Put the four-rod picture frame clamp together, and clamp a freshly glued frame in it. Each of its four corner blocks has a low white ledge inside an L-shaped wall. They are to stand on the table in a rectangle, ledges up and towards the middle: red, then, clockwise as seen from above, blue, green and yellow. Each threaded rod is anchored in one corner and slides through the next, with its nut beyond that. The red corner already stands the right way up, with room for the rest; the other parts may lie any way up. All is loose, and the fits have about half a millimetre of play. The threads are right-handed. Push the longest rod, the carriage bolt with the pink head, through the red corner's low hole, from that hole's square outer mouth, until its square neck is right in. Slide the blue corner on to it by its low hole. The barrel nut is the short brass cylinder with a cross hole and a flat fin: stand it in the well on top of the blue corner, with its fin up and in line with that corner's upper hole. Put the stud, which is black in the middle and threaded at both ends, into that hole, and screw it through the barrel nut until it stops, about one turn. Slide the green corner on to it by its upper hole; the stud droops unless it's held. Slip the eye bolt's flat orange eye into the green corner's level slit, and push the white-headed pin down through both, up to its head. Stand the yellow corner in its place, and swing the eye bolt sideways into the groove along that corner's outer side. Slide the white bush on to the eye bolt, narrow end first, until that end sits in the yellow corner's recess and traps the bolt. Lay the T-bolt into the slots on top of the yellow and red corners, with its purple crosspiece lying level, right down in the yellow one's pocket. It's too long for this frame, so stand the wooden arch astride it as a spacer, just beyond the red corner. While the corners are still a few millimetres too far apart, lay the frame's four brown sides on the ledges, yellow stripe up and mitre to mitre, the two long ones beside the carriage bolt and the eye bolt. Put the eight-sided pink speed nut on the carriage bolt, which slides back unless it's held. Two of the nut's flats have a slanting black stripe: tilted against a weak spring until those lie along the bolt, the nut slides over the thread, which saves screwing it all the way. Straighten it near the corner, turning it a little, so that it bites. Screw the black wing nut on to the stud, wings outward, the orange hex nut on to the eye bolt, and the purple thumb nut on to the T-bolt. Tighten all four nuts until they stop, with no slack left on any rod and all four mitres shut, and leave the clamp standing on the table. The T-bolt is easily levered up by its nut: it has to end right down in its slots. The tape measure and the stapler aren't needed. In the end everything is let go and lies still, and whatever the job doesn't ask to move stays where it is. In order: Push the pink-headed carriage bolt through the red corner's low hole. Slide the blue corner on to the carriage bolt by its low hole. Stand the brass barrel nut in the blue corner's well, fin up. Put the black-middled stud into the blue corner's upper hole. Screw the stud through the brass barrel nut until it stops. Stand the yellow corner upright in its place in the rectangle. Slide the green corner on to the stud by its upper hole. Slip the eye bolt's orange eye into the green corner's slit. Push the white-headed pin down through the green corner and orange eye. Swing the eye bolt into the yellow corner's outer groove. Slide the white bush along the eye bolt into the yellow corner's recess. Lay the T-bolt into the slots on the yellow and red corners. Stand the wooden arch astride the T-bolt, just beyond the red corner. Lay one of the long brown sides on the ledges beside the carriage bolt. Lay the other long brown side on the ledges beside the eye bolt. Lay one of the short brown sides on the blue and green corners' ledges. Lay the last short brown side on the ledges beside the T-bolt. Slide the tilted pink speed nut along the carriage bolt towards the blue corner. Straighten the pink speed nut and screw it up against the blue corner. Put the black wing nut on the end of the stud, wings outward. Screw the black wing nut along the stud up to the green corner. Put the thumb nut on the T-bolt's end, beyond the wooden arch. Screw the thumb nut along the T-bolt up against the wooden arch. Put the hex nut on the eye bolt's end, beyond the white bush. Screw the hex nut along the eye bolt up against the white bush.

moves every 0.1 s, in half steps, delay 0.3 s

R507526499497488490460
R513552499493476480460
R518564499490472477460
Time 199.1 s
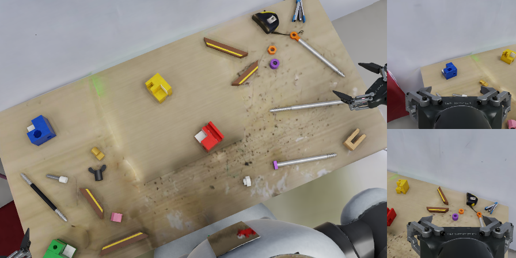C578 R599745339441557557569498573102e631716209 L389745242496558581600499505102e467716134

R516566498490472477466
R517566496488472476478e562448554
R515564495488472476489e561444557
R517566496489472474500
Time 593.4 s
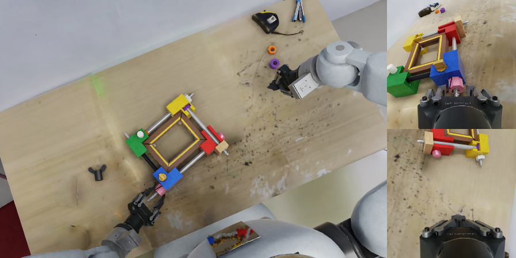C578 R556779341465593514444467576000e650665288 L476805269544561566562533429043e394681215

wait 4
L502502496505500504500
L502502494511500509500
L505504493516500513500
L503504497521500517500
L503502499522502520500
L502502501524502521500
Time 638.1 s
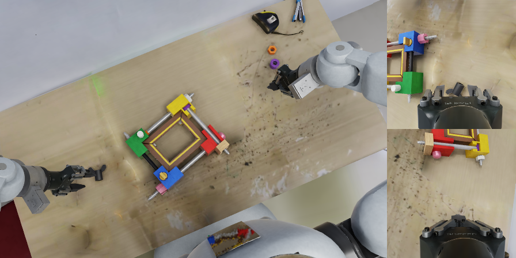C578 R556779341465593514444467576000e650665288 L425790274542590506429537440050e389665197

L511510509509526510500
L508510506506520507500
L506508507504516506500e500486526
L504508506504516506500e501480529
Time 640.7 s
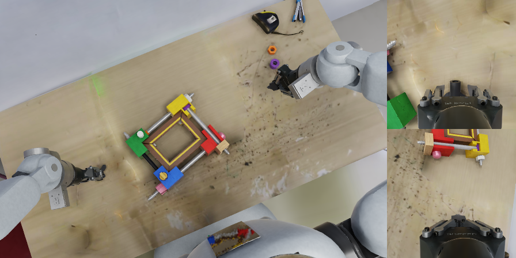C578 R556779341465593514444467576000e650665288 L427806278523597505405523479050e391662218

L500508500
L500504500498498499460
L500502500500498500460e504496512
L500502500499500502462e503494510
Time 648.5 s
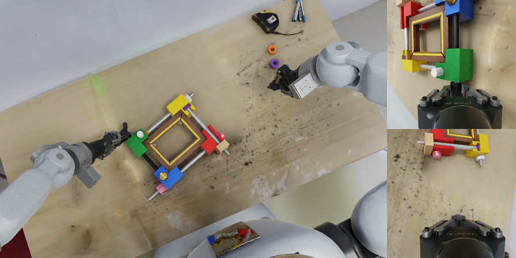C578 R556779341465593514444467576000e650665288 L450800310549575544446566448024e394677217

L483516495521498476490
L484516496521500476490
L484518496522498479490
L484516498522498479490
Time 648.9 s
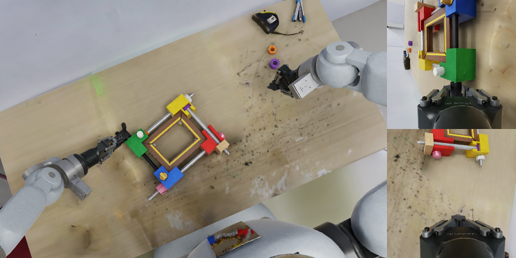C578 R556779341465593514444467576000e650665288 L450800310563553557462584462024e396686213

L486516497522498479490
L492508499517498485490
L500502500511500489504
L500502500506500496500
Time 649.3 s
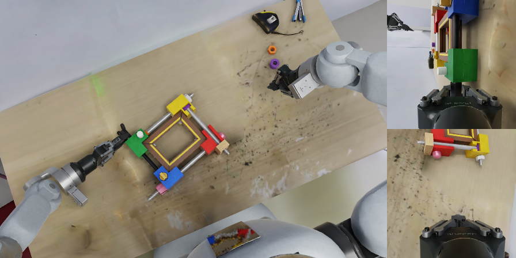C578 R556779341465593514444467576000e650665288 L451799310571528564481596479024e402697216

L498504499502500501490
hold
hold
hold
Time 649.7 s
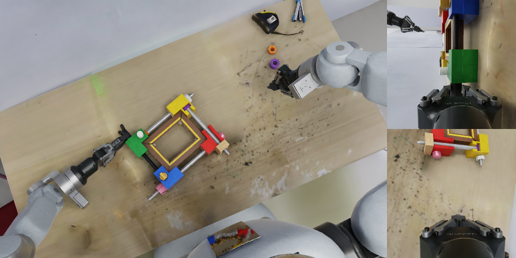C578 R556779341465593514444467576000e650665288 L451799310573518566488598486024e407705218

L498502499500500500514
L498502499500500500513
L500502500498500499510
hold
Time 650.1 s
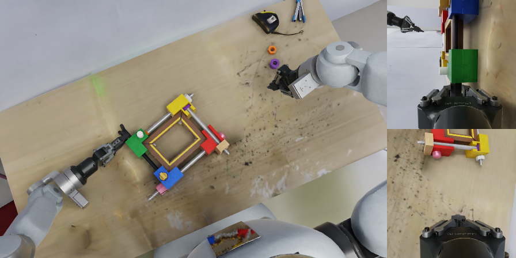C578 R556779341465593514444467576000e650665288 L451799310573518566488598486025e407705218

L503498503
L503496503
L504496502
hold
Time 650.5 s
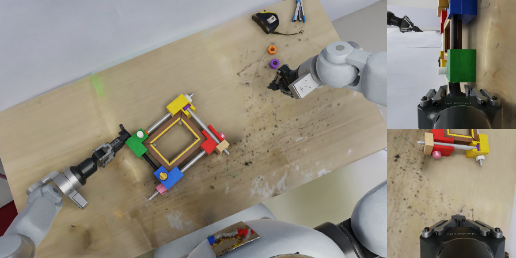C578 R556779341465593514444467576000e650665288 L450800310573519566488598485036e407705218

hold
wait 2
L507492503495500507520
L514484503491500511520
L518478503485502515513
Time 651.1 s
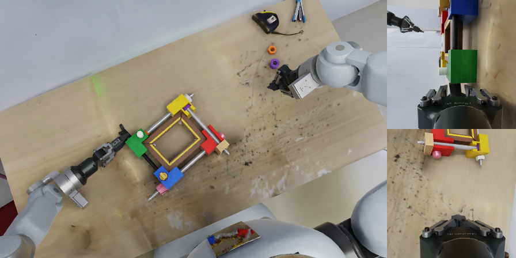C578 R556779341465593514444467576000e650665288 L451800310573519566488598485036e406704218

L522488500477504519500
L514486502476504521500
L515490500476504522500
L513492499476504522500
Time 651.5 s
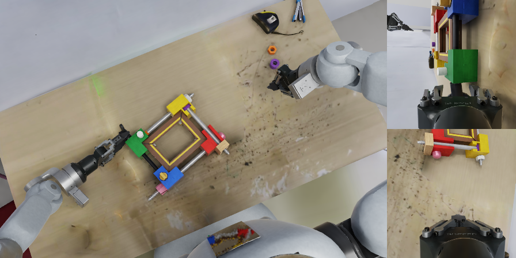C578 R556779341465593514444467576000e650665288 L451799311569534563476594475056e400695215

L513492499478504521500
L510494497478504521500e490474498
L507496499476504522500e494478504
L507494505476504522500
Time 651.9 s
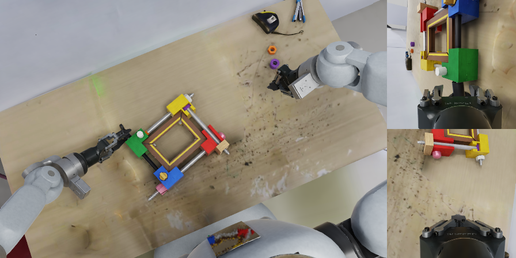C578 R556779341465593514444467576000e650665288 L451799311562558554459582459056e395684213

L508494506478504523500
L507496503476504522500
L506498500476502522500
L503498503476502522500
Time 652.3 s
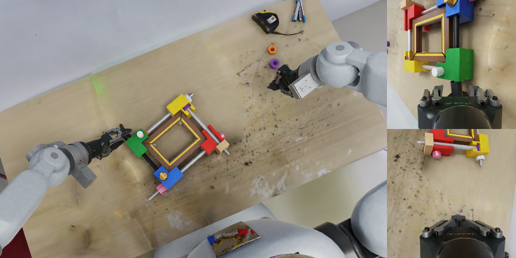C578 R556779341465593514444467576000e650665288 L450800310550577540445563446056e394679216

L504500500476504522500
L500500504477504525500e522502557
L498502504475502524500e528506559
L501500509476500522500
